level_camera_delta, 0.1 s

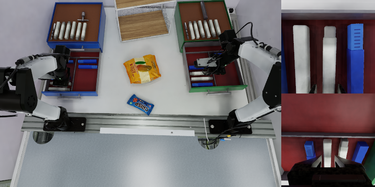R 335 814 429, -32 95 1, 5 3 -100, 27. L -412 857 387, -31 95 3, 2 -2 100, 27. Camera 898, 0 94 35, 100 0 0

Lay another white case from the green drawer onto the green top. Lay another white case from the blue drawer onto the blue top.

R501510502497500499501 L502507503499501499501
